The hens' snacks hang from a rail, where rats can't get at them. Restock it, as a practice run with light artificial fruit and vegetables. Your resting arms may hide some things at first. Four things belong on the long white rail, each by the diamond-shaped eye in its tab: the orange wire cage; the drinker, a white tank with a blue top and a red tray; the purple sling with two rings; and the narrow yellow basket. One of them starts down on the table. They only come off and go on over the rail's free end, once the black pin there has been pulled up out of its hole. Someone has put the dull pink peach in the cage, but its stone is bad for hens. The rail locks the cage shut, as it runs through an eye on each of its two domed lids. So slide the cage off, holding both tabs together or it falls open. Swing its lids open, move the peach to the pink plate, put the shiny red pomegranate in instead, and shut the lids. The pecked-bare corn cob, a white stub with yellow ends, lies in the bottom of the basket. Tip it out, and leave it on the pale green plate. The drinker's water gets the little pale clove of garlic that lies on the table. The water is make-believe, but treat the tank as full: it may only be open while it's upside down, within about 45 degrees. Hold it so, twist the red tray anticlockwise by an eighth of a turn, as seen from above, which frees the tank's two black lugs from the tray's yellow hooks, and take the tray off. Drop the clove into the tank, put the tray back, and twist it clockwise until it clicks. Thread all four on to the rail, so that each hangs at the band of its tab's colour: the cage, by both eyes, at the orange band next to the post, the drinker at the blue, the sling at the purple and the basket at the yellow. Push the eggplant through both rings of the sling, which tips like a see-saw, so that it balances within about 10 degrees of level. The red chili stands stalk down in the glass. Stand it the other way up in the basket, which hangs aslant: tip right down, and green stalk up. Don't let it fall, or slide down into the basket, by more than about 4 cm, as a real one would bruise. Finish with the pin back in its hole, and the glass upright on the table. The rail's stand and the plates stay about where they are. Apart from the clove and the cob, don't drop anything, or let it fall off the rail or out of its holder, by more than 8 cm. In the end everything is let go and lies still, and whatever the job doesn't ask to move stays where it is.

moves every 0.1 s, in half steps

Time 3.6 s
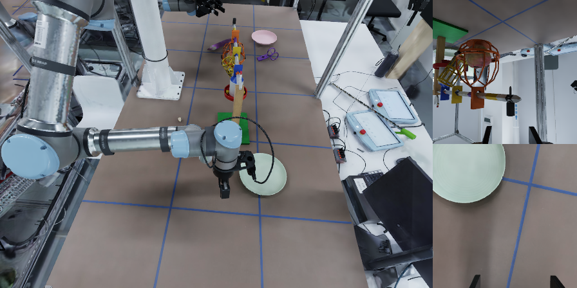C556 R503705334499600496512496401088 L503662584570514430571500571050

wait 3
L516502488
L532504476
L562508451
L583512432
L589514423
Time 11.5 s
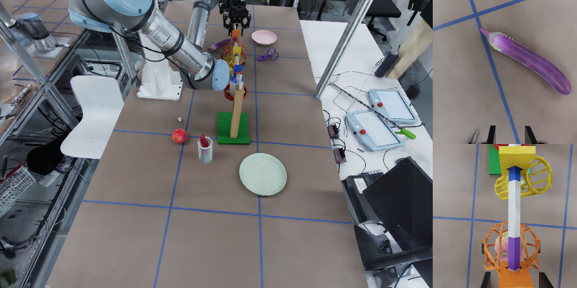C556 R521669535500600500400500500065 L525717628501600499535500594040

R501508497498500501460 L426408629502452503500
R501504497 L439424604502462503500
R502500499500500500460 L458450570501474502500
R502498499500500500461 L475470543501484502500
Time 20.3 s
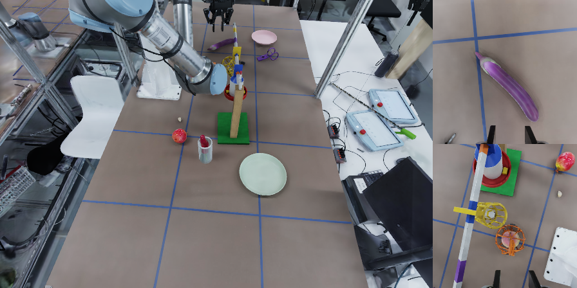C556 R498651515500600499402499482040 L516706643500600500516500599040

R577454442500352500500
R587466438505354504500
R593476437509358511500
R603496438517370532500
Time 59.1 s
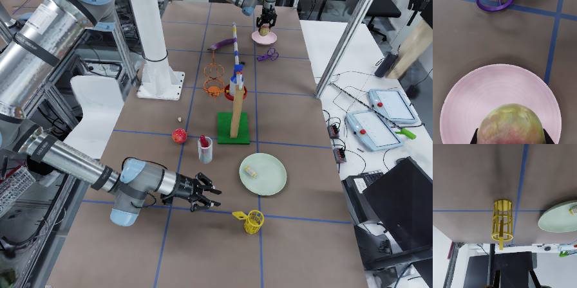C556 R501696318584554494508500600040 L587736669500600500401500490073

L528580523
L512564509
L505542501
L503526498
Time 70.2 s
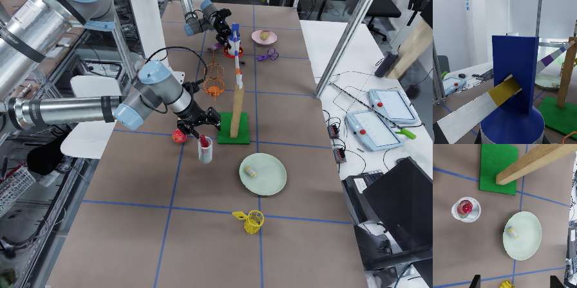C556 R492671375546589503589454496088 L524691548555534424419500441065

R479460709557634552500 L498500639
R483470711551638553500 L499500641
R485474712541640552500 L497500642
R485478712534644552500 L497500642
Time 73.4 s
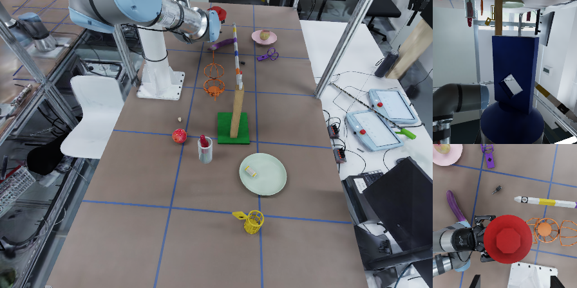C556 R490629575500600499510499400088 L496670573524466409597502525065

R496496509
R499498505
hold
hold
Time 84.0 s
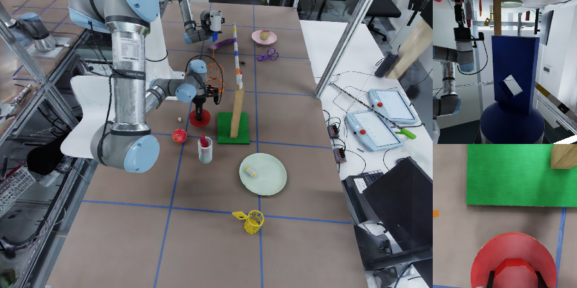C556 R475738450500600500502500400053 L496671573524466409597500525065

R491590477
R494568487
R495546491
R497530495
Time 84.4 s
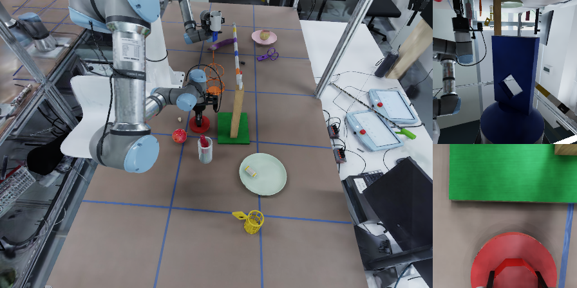C556 R474747448500600500502500400053 L496671573524466409597500525065

R498516497500500500534
R497508499500500500534
R497504499500500500534
R497504499500500500534
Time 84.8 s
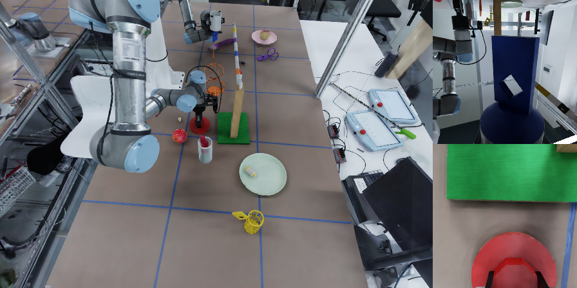C556 R474748448500600500502500400065 L496671573524466409597500525065

R499504498500500500532
R498502497500500500514
hold
hold
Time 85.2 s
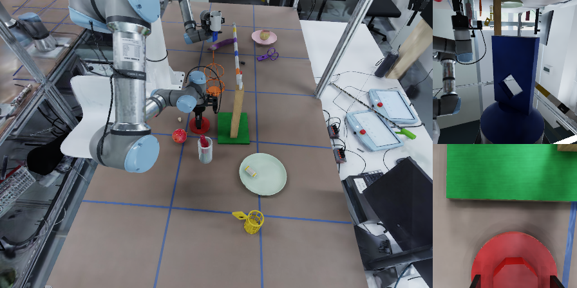C556 R474749448500600500502500400087 L496671573524466409597500525065

hold
hold
hold
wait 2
R501476502
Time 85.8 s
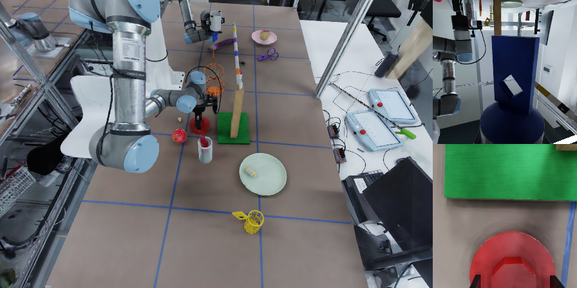C556 R474748448500600500502500400087 L496671573524466409597500525065

R501452502
R489426504500518500460
R476406510500534500460
R450420518498568501460
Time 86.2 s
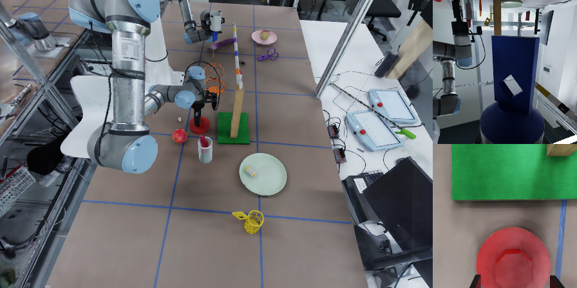C556 R473741449500600500496500400081 L496671573524466409597500525065

R428438525498594501490
R411458530498614501470
R401472534498628501486
R396478537499634498500
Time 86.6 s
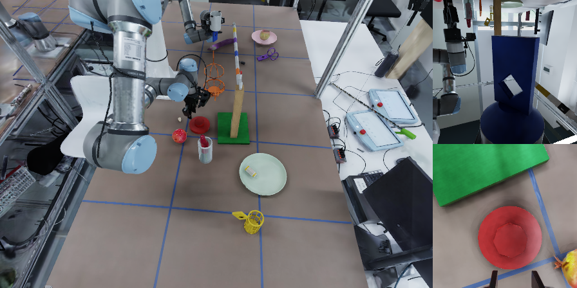C556 R465735451500600499460499409047 L496671573524466409597500525065

R394482538499638498500
R400484535500630500500
R407486532502622499500
R425488527502598499500
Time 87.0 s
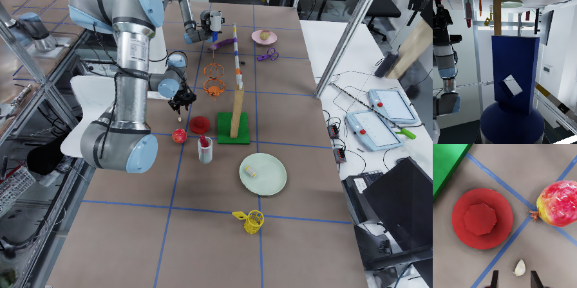C556 R451733456500600500414500449045 L496671573524466409597500525065

R440490520502578499500
R459494513500552500500
R475496508500532500500
R486498504500518500500
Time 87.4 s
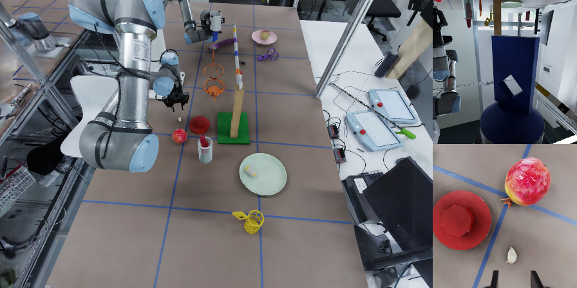C556 R445732458500600500404500473045 L496671573524466409597500525065

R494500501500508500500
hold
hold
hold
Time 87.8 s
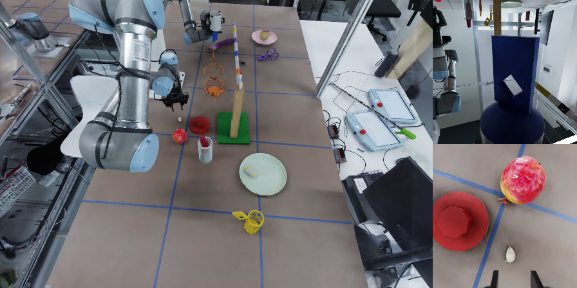C556 R445732459500600500403500476045 L496671573524466409597500525065

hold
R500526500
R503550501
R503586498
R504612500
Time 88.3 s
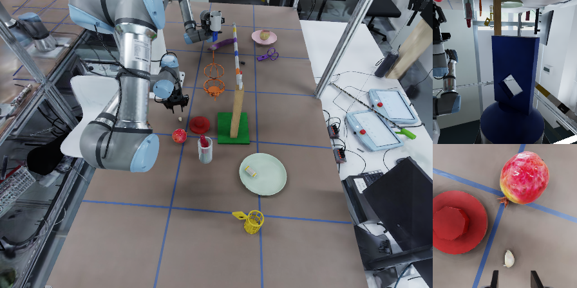C556 R445737458500600500403500476045 L496671573524466409597500525065

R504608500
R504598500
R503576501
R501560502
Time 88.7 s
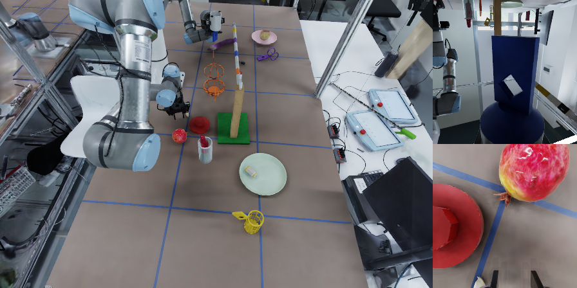C556 R445749458500600500403500476045 L496671573524466409597500525065

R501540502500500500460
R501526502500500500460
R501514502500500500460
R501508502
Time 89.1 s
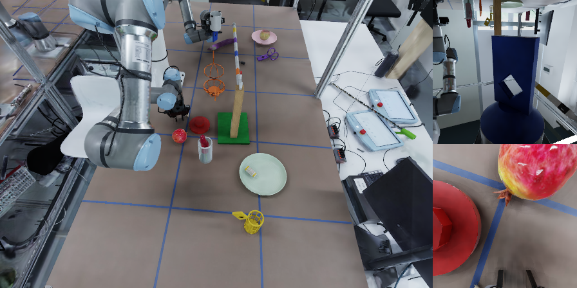C556 R445753458500600500403500476025 L496671573524466409597500525065

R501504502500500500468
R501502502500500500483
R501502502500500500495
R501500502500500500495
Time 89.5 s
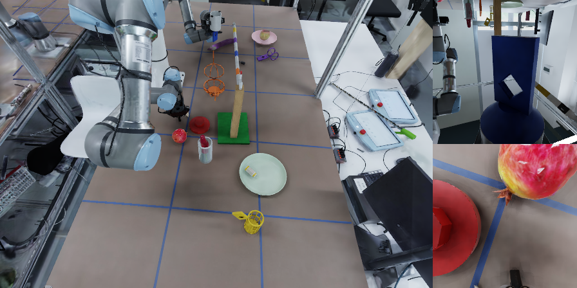C556 R445753458500600500403500476002 L496671573524466409597500525065

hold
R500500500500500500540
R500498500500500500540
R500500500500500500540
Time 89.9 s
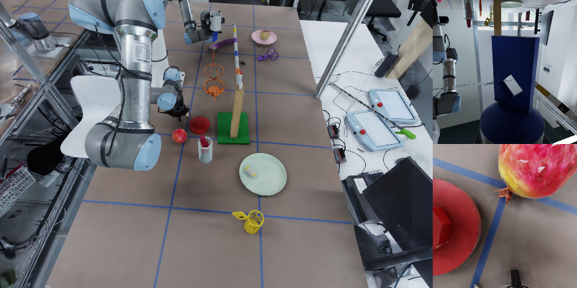C556 R445753458500600500403500476007 L496671573524466409597500525065

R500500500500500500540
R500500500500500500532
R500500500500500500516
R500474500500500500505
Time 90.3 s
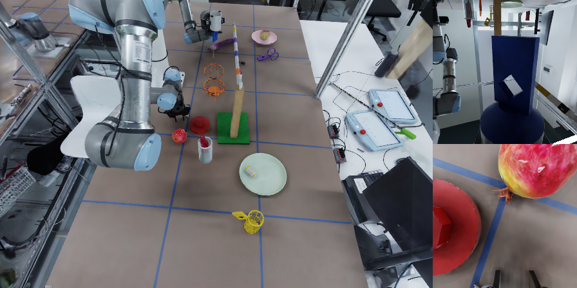C556 R445753458500600500403500476042 L496671573524466409597500525065

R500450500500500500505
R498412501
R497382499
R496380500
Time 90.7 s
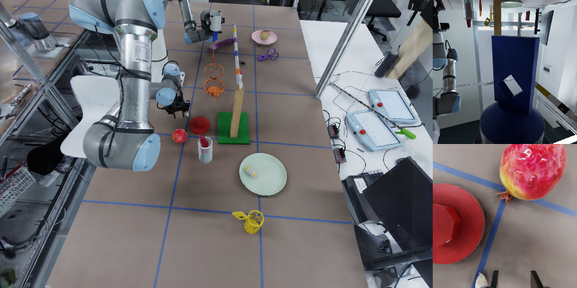C556 R445744459500600500403500476045 L496671573524466409597500525065

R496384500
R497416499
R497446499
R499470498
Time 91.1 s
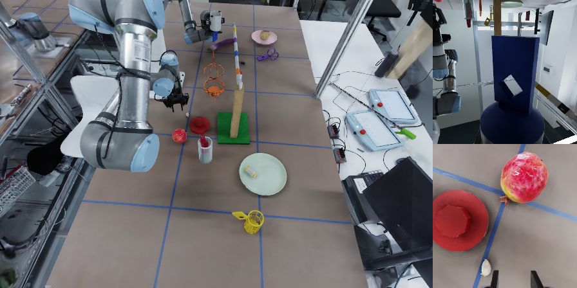C556 R445733459500600500403500476045 L496671573524466409597500525065

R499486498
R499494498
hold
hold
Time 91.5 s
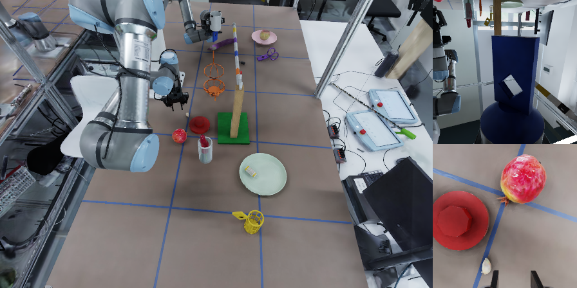C556 R445732459500600500403500476045 L496671573524466409597500525065

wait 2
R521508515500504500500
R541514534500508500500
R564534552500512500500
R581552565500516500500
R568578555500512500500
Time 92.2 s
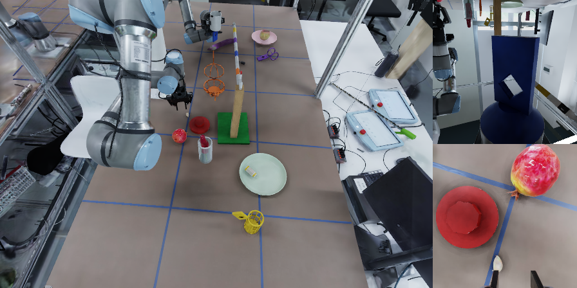C556 R451735464500600500402500480045 L496671573524466409597500525065

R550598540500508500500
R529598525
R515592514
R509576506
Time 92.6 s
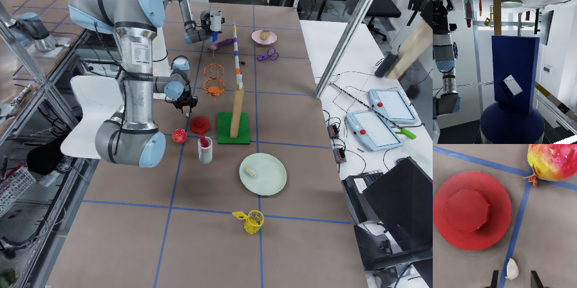C556 R455746467500600500402500482045 L496671573524466409597500525065

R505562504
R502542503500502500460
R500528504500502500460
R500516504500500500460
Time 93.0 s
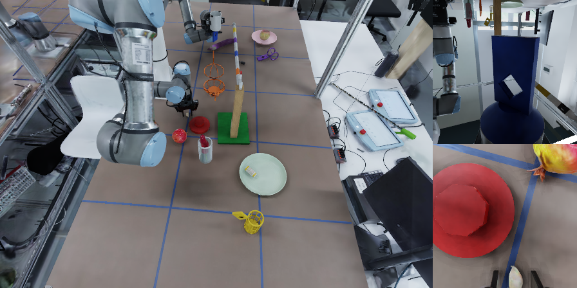C556 R456752467500600500402500483039 L496671573524466409597500525065

R499508503
R499504503500500500468
R499502503500500500483
R499502503500500500483
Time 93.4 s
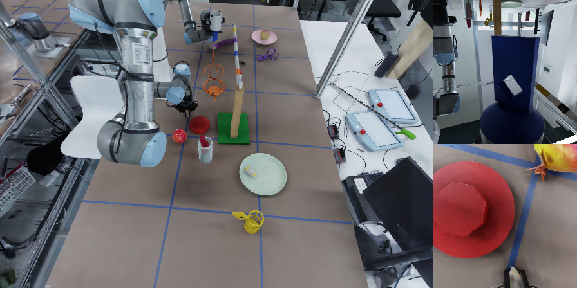C556 R456753468500600500402500483017 L496671573524466409597500525065

R499502503500500500483
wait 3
R500476500
R500452500
R517406509
R534368514
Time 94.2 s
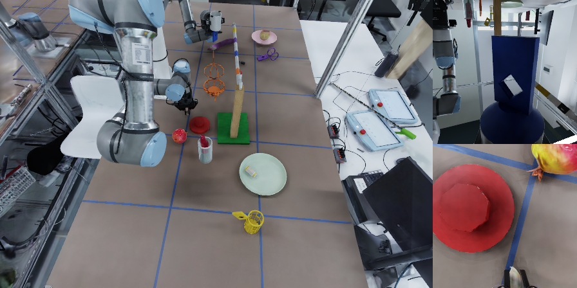C556 R456747468500600499402500483017 L496671573524466409597500525065

R561336524500492500490
R581316533500484500490
R594306539500466500490
R601300544500450500490
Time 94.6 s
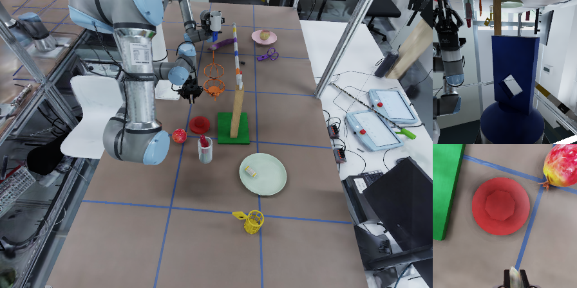C556 R465727472500600499403500476017 L496671573524466409597500525065

R600300554500438500490
R598300562500430500490
R589304582500426500490
R583308599501426502490
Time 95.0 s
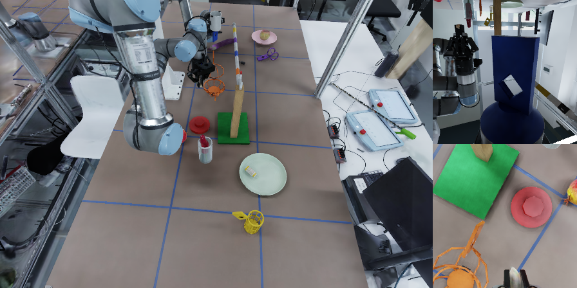C556 R477704480500600499413499450017 L496671573524466409597500525065

R572316620501424502490
R565324636501424502490
R558332647500424500490
R552336656500424500490
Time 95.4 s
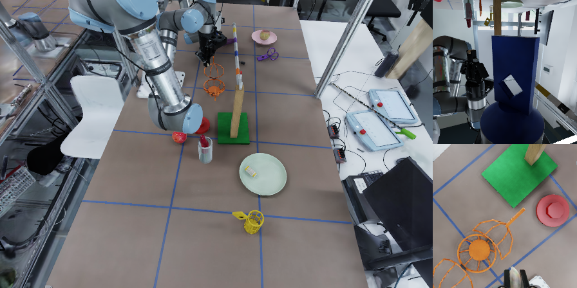C556 R485683496500600499433499425017 L496671573524466409597500525065

R549340662502424499490
R546342666502424499490
R544352674502432499490
R542362682500438500490
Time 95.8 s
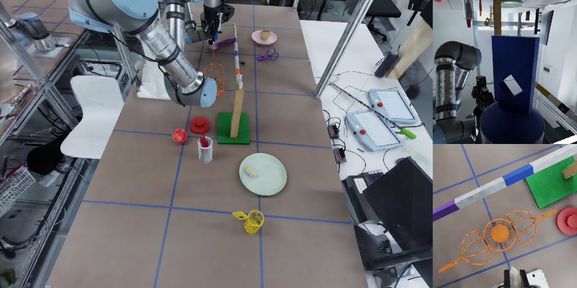C556 R491665516500600500460500409017 L496671573524466409597500525065

R535382694500454500490
R530400704500470500490
R521426714500482500490
R515450722500490500490
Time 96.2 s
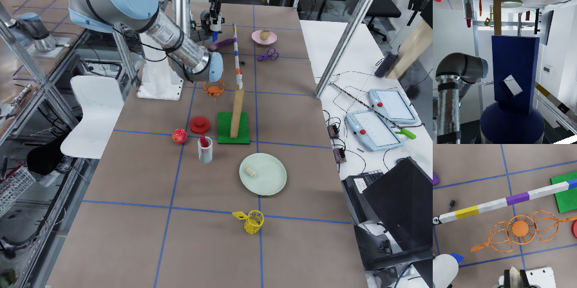C556 R495653541500600500474500403017 L496671573524466409597500525065

R508480722
R503504718
R498526683
R497540649
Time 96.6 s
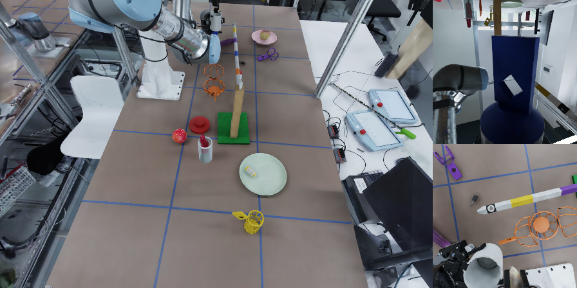C556 R496652566500600499476499403017 L496671573524466409597500525065

R496546598
R497548560
R498536532
R498524515
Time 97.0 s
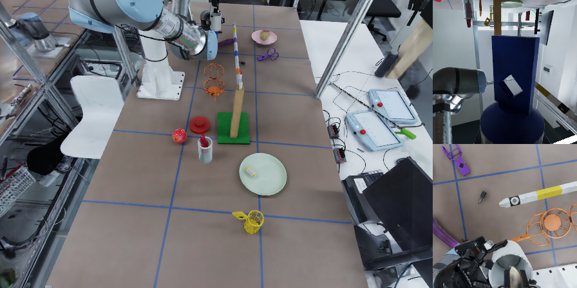C556 R496657575500600500476500403017 L496671573524466409597500525065

R500514507500500500523
R499510503500500500523
R500506500500500500523
R500502500500500500523
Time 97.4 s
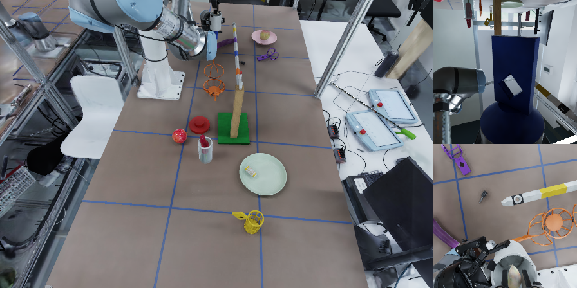C556 R495659576500600500476500403030 L496671573524466409597500525065

R501498497500500500518
R501498497
hold
hold
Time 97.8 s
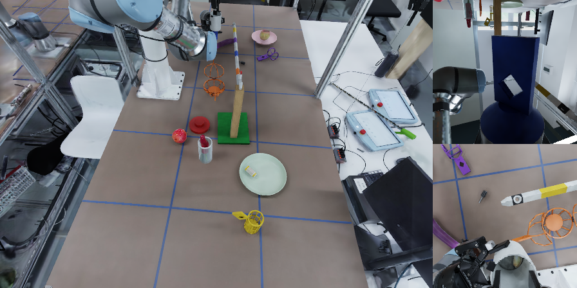C556 R495659576500600500476500403040 L496671573524466409597500525065

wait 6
R500476496
R499452491
R499448440500496500540
R499452393500492500540
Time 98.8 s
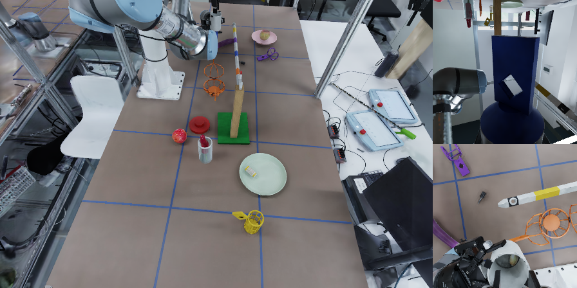C556 R496655573500600500476500403040 L496671573524466409597500525065

R496470342500488500540
R494492305500484500540
R489518287500484500535
R482540280500482500520
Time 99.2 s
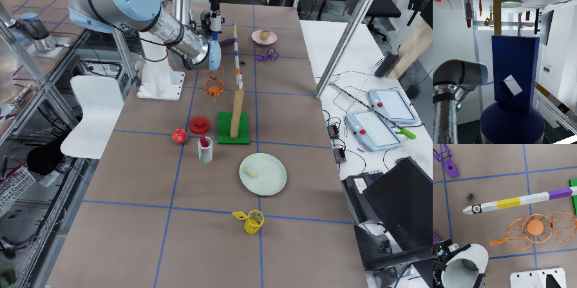C556 R495653552500600500482500402080 L496671573524466409597500525065

R474566282500482500508
R468586288500482500508
R462600294500482500500
R458610299500482500500
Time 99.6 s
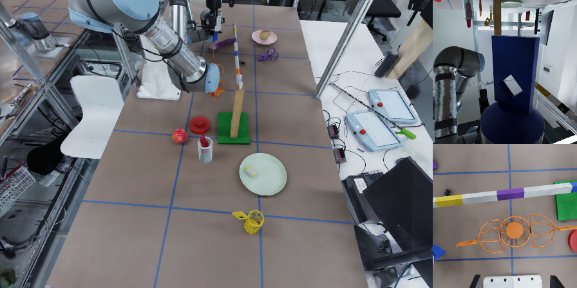C556 R492663526500600500489500401087 L496671573524466409597500525065

R457614302501482502500
R456616303501482502500
R456618303501482502500
R454618304500484500500
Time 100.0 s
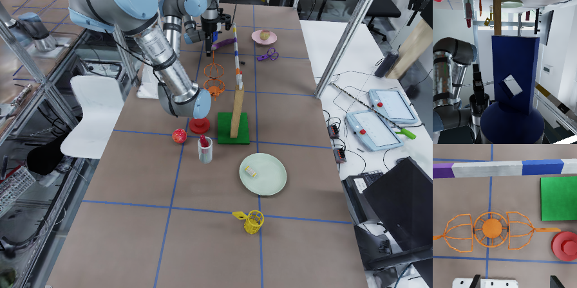C556 R487677502500600500497500400087 L496671573524466409597500525065

R455620305500488500500
R456620307500492500500
R456630314
R457638320
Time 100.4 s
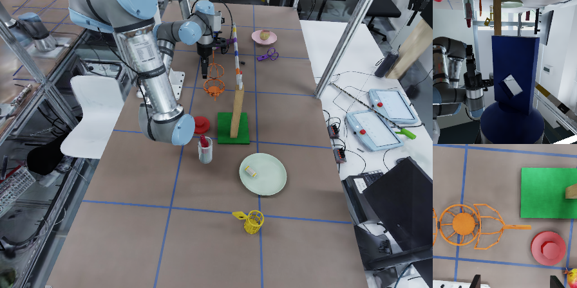C556 R482693479500600500501500400087 L496671573524466409597500525065

R458652334
R460664344
R463670361
R467674375
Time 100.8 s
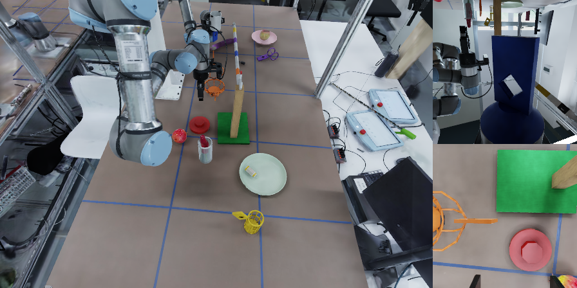C556 R478712460500600500501500400087 L496671573524466409597500525065

R472648400
R478624420
R484584447
R489552467
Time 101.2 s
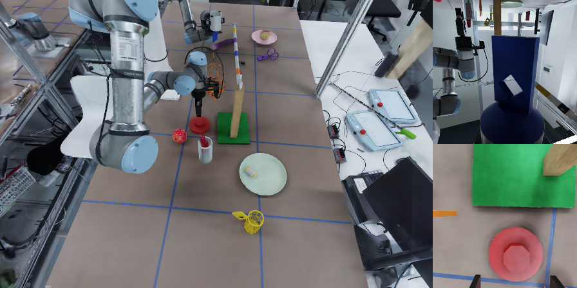C556 R475727450500600500501500400087 L496671573524466409597500525065

R494530483
R495516491
R498508497
hold
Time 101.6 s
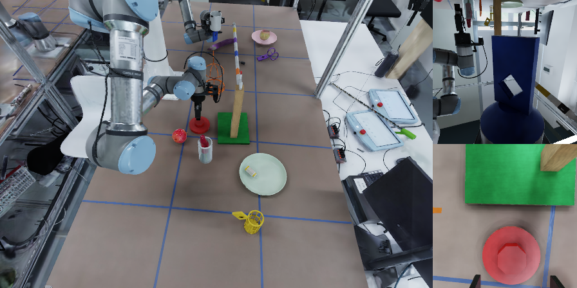C556 R474730448500600500501500400087 L496671573524466409597500525065

hold
R500496504
R500494504
R500494504
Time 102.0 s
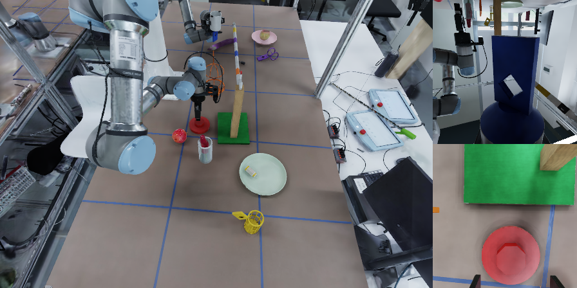C556 R474730448499600500501500400087 L496671573524466409597500525065

R500494504
R501496502
hold
hold
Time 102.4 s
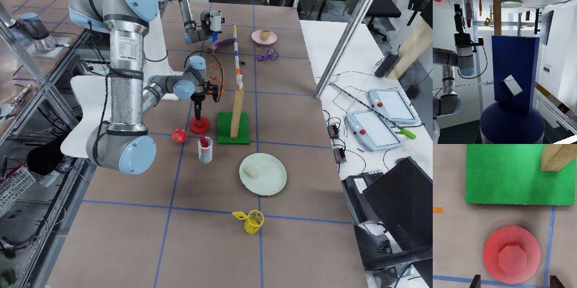C556 R474730449500600500501500400087 L496671573524466409597500525065

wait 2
R502524499
R502548499
R502578499
R500602500
